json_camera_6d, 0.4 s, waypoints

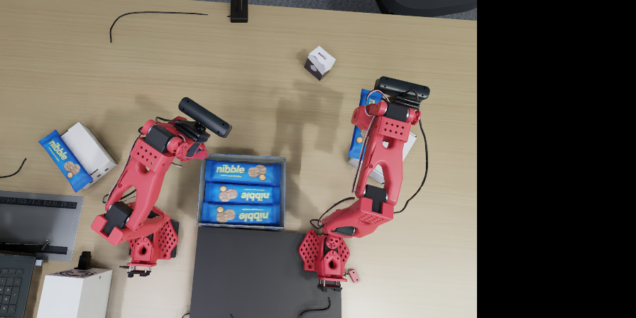R 267 -73 619, 8 1 100, -96 -26 8, 35. L -76 -31 564, 18 -2 98, -48 -88 6, 32. Camera 700, 0 -25 -97
{"right": {"position": [0.267, -0.073, 0.619], "rotation": [-0.262, 0.965, 0.016, -0.962, -0.263, 0.080], "gripper": 0.035}, "left": {"position": [-0.076, -0.031, 0.564], "rotation": [-0.861, 0.481, 0.168, -0.477, -0.877, 0.065], "gripper": 0.032}}

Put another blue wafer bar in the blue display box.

{"right": {"position": [0.219, -0.072, 0.606], "rotation": [0.011, 1.000, 0.019, -0.999, 0.010, 0.041], "gripper": 0.028}, "left": {"position": [-0.127, -0.059, 0.574], "rotation": [-0.718, 0.687, 0.115, -0.689, -0.724, 0.026], "gripper": 0.041}}
